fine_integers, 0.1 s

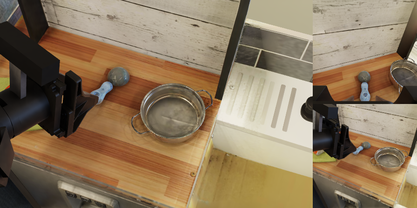R 300 42 44, 87 -35 -35, -37 -93 2, 40. Camera 15 -171 596, 48 16 -86, 32 -95 0
29979,4160,4393,23677,-4346,16347,4042

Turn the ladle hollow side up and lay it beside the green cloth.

29975,4164,4398,23672,-4345,16349,3989
